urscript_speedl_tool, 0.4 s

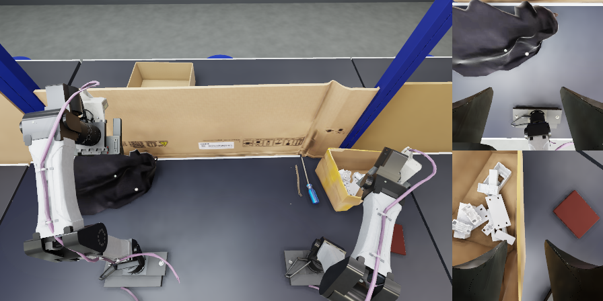R 491 735 301, 64 70 32, 52 -8 -85, 48. L -363 605 377, -2 88 47, 100 0 3, 87. Camera 922, 0 85 53, 100 0 0

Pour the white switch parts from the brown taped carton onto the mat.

speedl(in_tool([-0.027, -0.002, 0.029, 0.00, -0.02, 0.00]), a=5) # right
rq_move(114) # right
speedl(in_tool([0.000, 0.000, 0.000, 0.00, 0.00, 0.00]), a=5) # left
rq_move(0) # left
